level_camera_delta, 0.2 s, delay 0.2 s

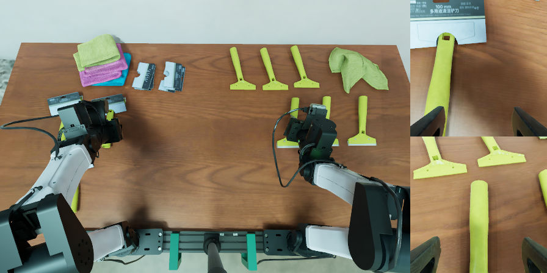R 332 710 316, 16 55 82, 98 0 -19, 66. L -294 703 287, 2 81 59, 99 -10 10, 52. Camera 794, 1 94 34, 100 -1 0

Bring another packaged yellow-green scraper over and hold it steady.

R500500500500500500501 L469486475511504512499
